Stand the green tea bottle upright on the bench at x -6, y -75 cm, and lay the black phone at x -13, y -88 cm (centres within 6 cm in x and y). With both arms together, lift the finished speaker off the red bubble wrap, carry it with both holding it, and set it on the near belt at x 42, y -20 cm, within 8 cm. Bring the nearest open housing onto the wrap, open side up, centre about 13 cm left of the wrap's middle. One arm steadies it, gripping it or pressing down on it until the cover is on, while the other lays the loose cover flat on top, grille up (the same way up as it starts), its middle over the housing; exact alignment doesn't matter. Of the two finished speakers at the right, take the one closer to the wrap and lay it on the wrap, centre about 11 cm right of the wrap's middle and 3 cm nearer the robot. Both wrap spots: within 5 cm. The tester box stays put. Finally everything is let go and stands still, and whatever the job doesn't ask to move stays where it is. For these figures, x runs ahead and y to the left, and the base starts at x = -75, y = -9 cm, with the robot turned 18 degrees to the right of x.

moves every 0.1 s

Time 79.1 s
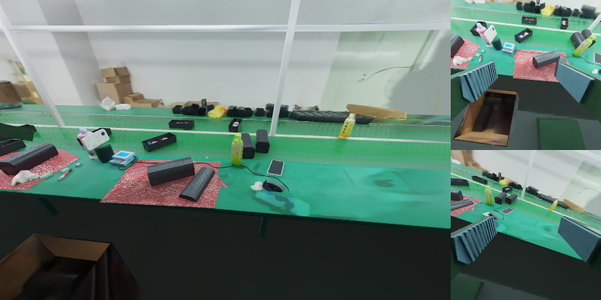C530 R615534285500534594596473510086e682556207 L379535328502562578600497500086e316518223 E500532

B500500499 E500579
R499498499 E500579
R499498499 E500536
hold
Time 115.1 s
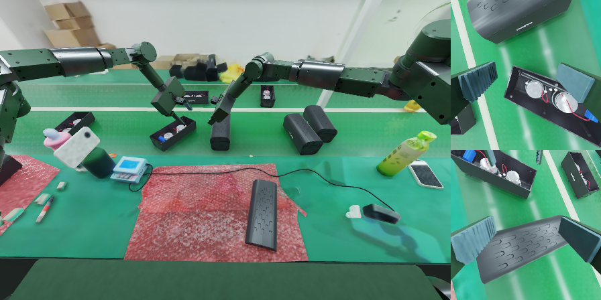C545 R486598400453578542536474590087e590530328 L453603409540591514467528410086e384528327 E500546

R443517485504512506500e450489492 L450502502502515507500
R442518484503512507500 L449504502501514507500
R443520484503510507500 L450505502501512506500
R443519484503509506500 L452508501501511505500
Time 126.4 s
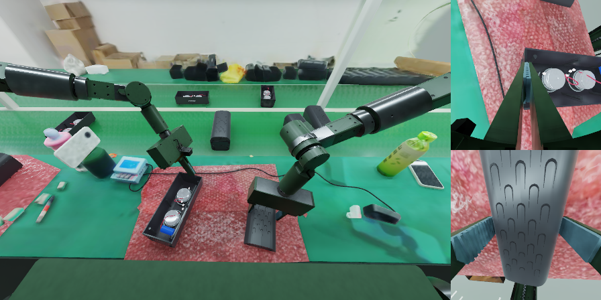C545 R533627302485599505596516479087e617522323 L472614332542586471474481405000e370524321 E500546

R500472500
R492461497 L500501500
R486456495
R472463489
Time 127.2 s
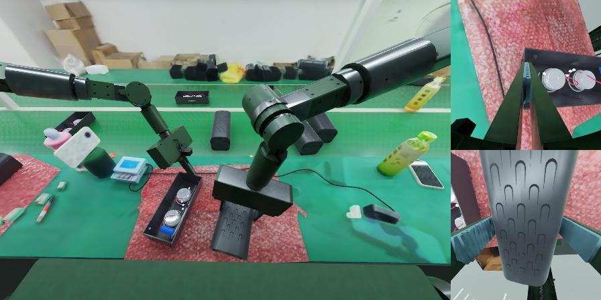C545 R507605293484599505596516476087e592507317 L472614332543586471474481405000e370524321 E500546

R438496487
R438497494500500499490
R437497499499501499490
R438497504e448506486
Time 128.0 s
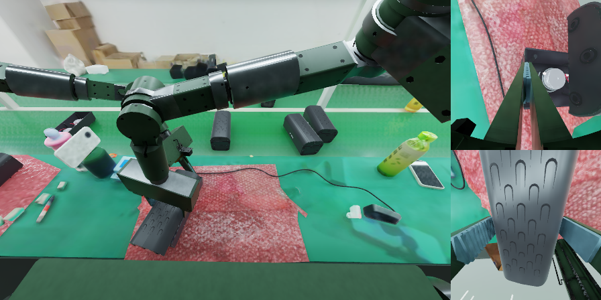C545 R463603295485599505595516474087e552512310 L472614332543586471474481405000e370524321 E500546

R494518504
R501519507
R502517508
R502512507
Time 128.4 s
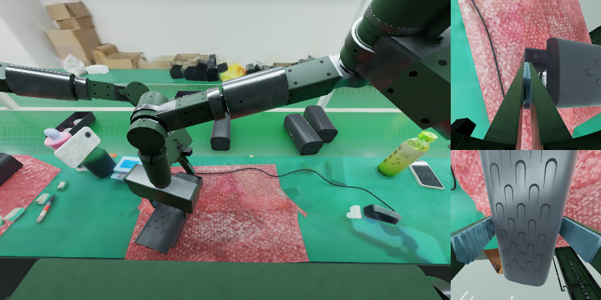C545 R463611298486599505595515474087e551516312 L472614332543586471474481405000e370524321 E500546

R501509505e502513508
R500505503e502511506
hold
hold
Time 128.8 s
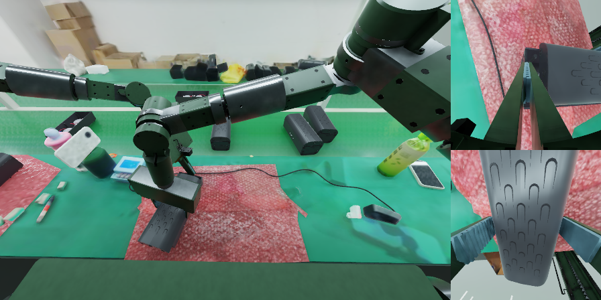C545 R463613299485599504595515474087e551520313 L472614332543586471474481405000e370524321 E500546

hold
R500499500500500500514
hold
hold
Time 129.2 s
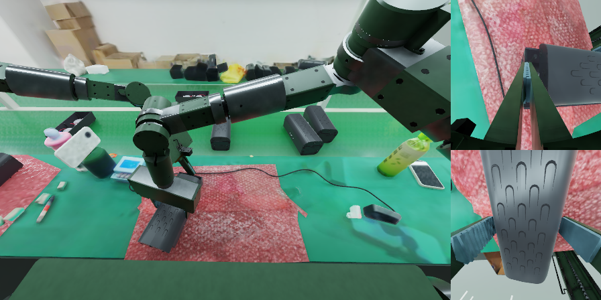C545 R463613299485599504595515474088e552519313 L472614332542586471474481405000e370524320 E500546

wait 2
L501493503
L502486507
R501488500 L501478506
R502475499 L501472504
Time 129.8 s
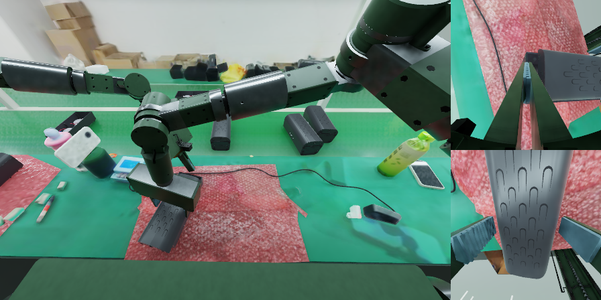C545 R463609299485599504595515474088e553518313 L472609333542586471474480405000e371522320 E500546

R507477505500498500500 L502474503500499500500
R512485510501497500500 L503479503
R525491522502493500500 L508484506502499500540
R536494531503489500500e542502519 L513488510502498499540
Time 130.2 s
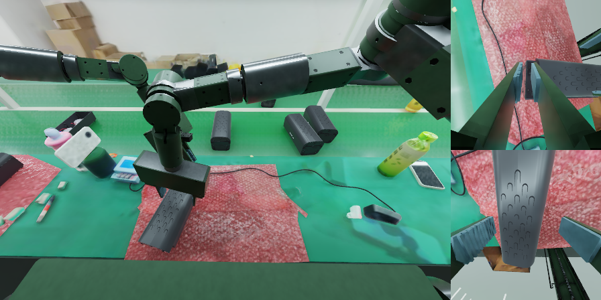C545 R471603305485599505597516483088e562515316 L475601335542586472476481405022e373518319 E500546

R542496537503486501500e549504520 L520492515503497499540e513501506
R543498537503484501500 L526495520504497499540
R543498538504483500500 L530498522504497498537
R543499537505482500500 L532499523505495497520
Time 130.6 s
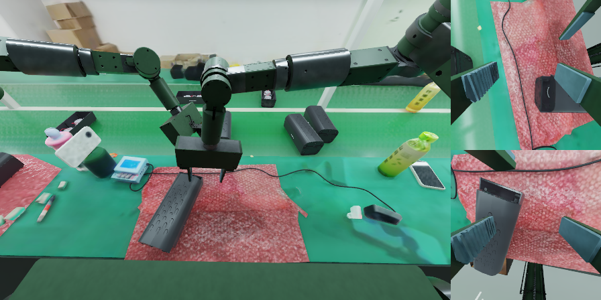C545 R489602320483598507598516510088e582517322 L486598344546586480480488403084e380518322 E500546

R542499536505481500500 L533501524506495497500
R541500536505480499500 L532501524506495497500
R540500535505480499500 L532502523505494497500
R540500534505480500500e543503500 L532503523506494497500
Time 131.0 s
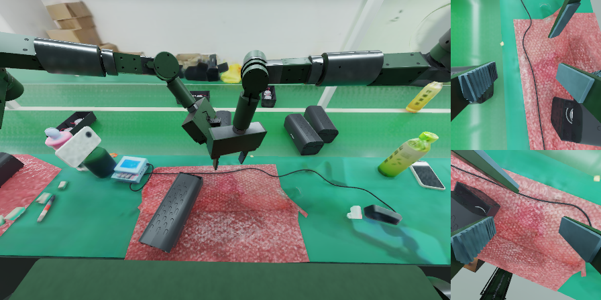C545 R506602335482598509590513542088e601520324 L500598354552585491489497401086e390517324 E500546

R540500534506479500500e542502497 L532504523506494497500
R540500534506479499500 L531503523506494496500
R539500534506479499500 L531503523506494496500
R540501533506479499500 L532504523506494496500
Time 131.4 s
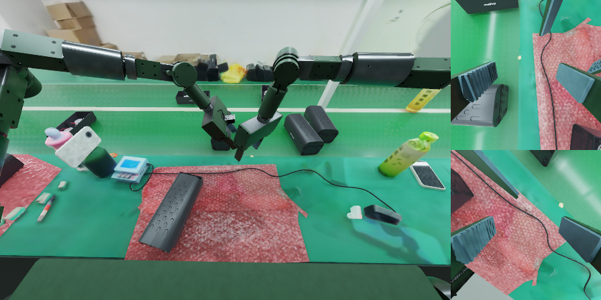C545 R523602348481597512571506570088e618522322 L514600364557582504498506400086e400517326 E500546

R540501533506479498500 L532504523506495495500
R539501534506480498500 L531504523506495495500
R539501534506480499500 L531505523506494496500
R540501533506479499500 L532504523506494496500
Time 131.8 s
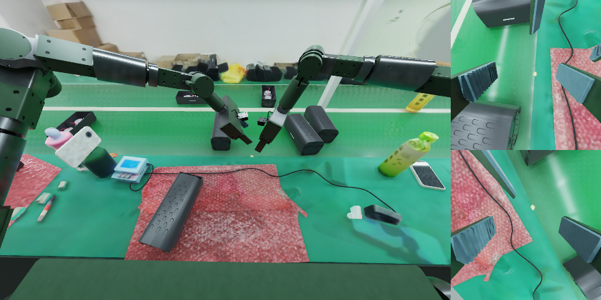C545 R540602362479597514544497590088e631527320 L527601374562577516508514401086e412519327 E500546

R541501534506480498500e526505491 L532504523506495495500
R541501534506481498500e522504491 L532504523505496495500
R541501534506481498500 L533505523504496496500
R542501535506482498500 L533505523504496496500
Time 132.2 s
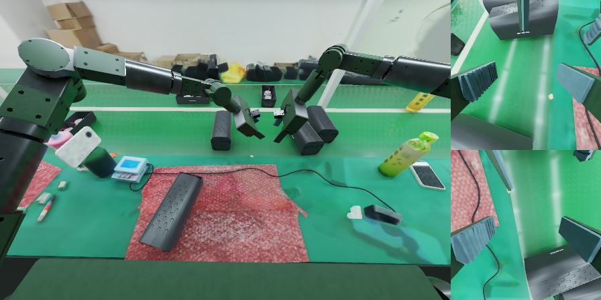C545 R557602376478596516514486598088e640531316 L541603384565571526516521403086e424523327 E500546

R543501536505483498500 L530504521503497497500
R543501536505483498500 L527504518503497497500
R543501536505485498500 L521504513502498498500
R543502536505487498500 L516503510
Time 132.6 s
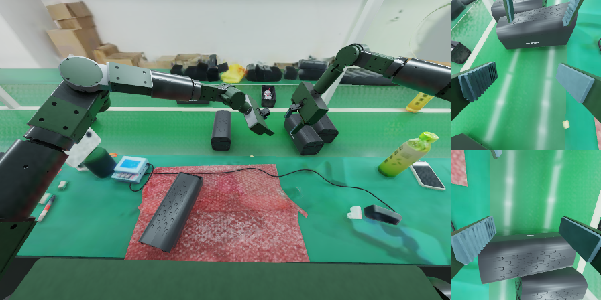C545 R576602392477596518488479597088e645535315 L551604391567568531520524405086e434529327 E500546

R535502529503491499500 L509502505
R527501522502494499500 L502501501
R513501511501497499500e498498500
R503500503e499496500
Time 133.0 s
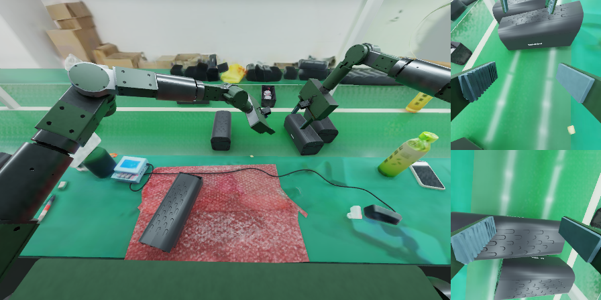C545 R585603399477596518480477595088e646537315 L552604393567568531520524405086e436532328 E500546

hold
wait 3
B504496495
B508493490
B511490487
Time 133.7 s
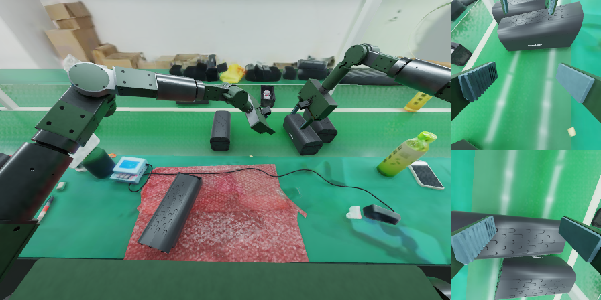C545 R586603399477596518481477595088e646537315 L553604393567568531520524405086e436532328 E500546

B514488484
B514488482
B514488482
B514488481
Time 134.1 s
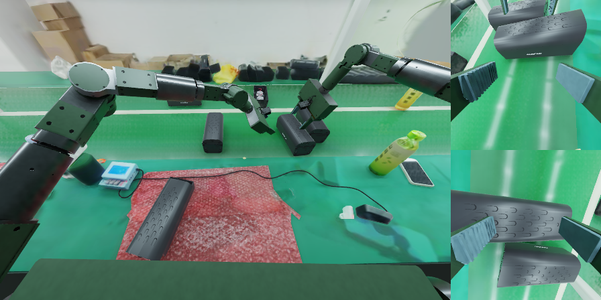C546 R583603397478596519482477596088e642536312 L550604392567568530518524405086e433531329 E500546

B514488481
B514488481
B514488481
B514488482
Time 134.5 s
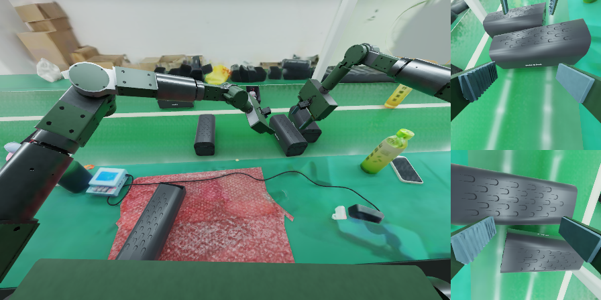C546 R585604398478596519481477595088e645538314 L552605393567568531519524405086e435533329 E500546

B515488482
B511491487
B507494492
hold
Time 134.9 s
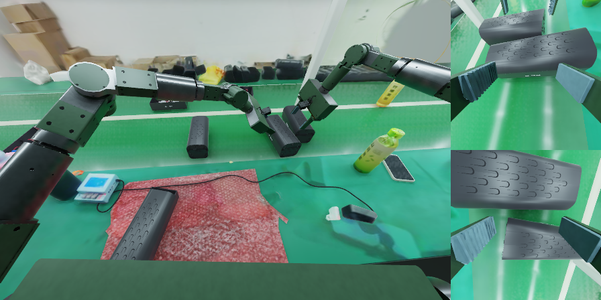C545 R582606398477596518480477595088e643539314 L549607392567568531520524405086e433534327 E500546

hold
hold
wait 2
R497509500 L501511500
R494519500 L501522501
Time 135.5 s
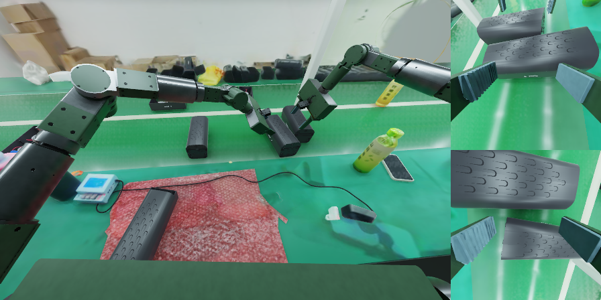C545 R581607399477595519481476595088e642540315 L549610392567568531520523405086e433535328 E500546

R495523501 L500527500500499499500
R497525500 L500527500
R499525500 L500527500
R500525499 L500527500
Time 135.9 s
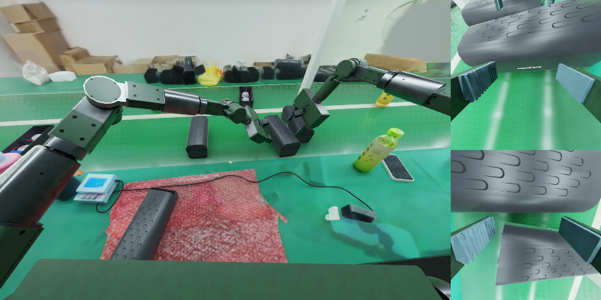C545 R580617399477595519481476595088e642544316 L549621392567567531521523405086e434541329 E500546

R500522499 L501524500
R499519500 L503521500
R495512499 L507509500
R493506498 L510498500
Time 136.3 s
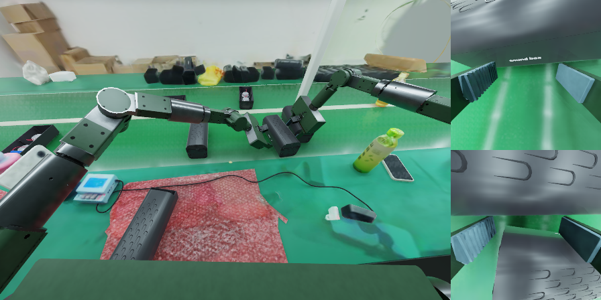C545 R579624399477596519481477595088e642547316 L551628392567567531521523405086e437547329 E500546

R492502498 L509495501
R493501498 L507495501
R495500498 L504497500
R497500499 L503498500
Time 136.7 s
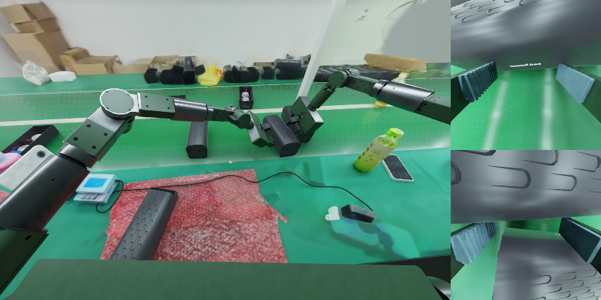C545 R579624399479596520483477596088e642547317 L552627393566568531521523405086e438547328 E500546

R497500499 L502499500e498504501
R497500498
R497500498
R497500498
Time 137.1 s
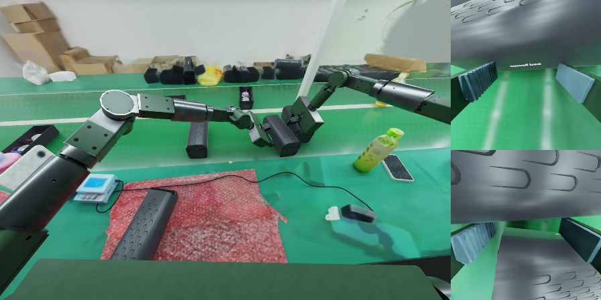C545 R579624399479596520483477596088e642547317 L552627393566568531521522405086e438547328 E500546

R496500498 L501498500
R496499499 L501498500
R497490499 L502489500
R497480498 L502479501
R493479492500499502500 L498478495502502500500
R488482487 L493481489
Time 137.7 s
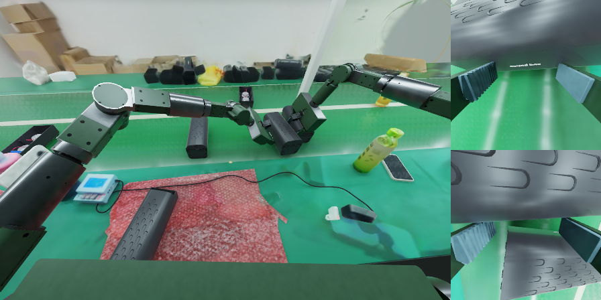C545 R578619397479596519483477596088e643544315 L551621390566568530521522405086e436542328 E500546

R480486472500500502500 L484483477501502502500
R472488460500501502500 L477486466501503503500
R469491453500502502500 L472487461501504503500
R467492451500503502500 L470488458501504503500
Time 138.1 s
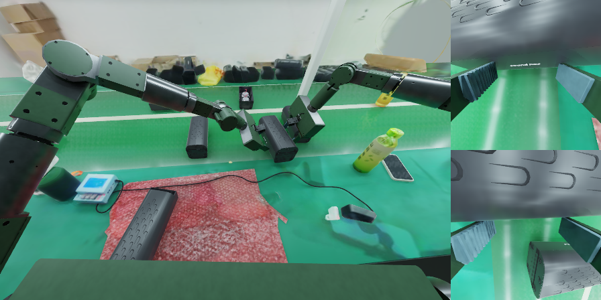C545 R567615380478595520488477597088e646539312 L540618375564572527516522404086e430522324 E500546

R466494450500503502500 L470491456501505503500
R467495450500503503500 L470491458501505503500e489456479
R467496450500503503500e497478495 L471492458501505504500
R467496450501504503500e492476497 L471493457501506504500
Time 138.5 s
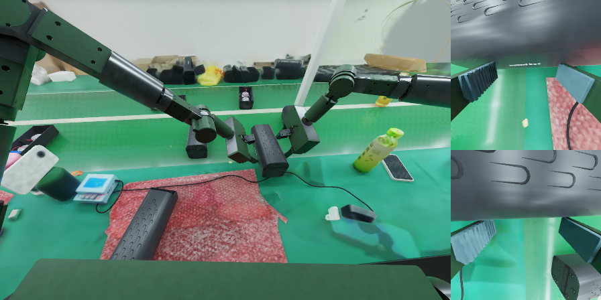C545 R554614359476595521496477597088e646532310 L526616356561576523508522403086e426504315 E500546

R467496450501504503500 L471494457501506504500
R467496450500504503500 L471495456501505504500
R466497450500504503500 L471496456501505504500
R466498450501504503500 L472495457501506505500
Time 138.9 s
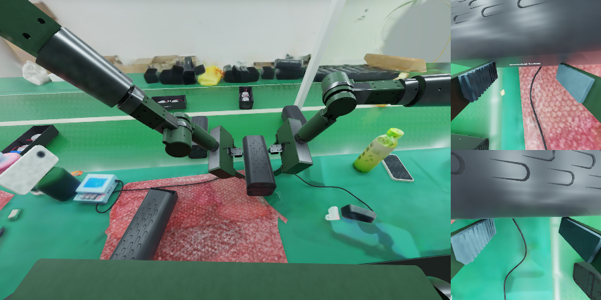C545 R540613338475594523504477597088e638524312 L512615338557580518500523403086e425490304 E500546

R467499450501504503500 L472496456501506504500
R466499451501503503500 L472497456501505503500
R466499450501503503500e453472506 L471498456501505504500
R466500450501502502500e445471504 L471499456501505504500
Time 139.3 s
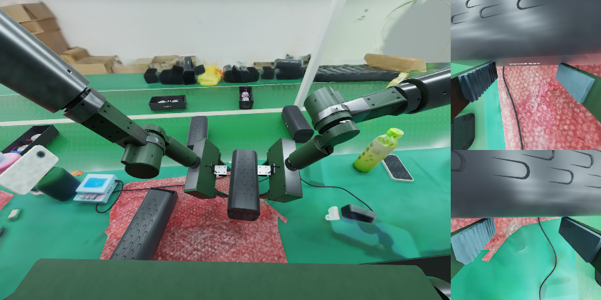C545 R527613317473593526513477596088e622515315 L499615319552584515491523403086e426480291 E500546

R466502451501501502500 L473501456501504503500e518480461
R467504452501501502500 L473503456501503502500e523483460
R473507462 L479505466501503501500
R479509473501500501500 L485508476501502501500
